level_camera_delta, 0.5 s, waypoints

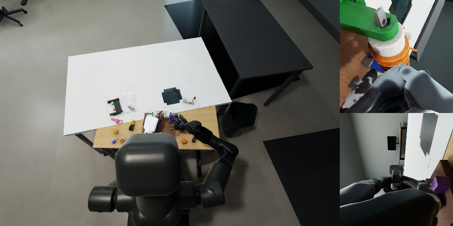R 61 1029 541, -43 -1 90, 1 100 1, 11, tips -22 110 162, -23 143 179, -27 98 112, -46 102 113, -63 103 107. L -44 1007 511, 71 42 57, 14 -87 47, 66, tips 47 96 160, 49 182 162, 42 111 102, 62 113 95, 77 117 89. Camera 1125, 1 88 47, 100 -2 0

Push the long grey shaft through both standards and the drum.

R500500500500500500489t500500500i500499500 L490506499498498501506t500501500r500500500
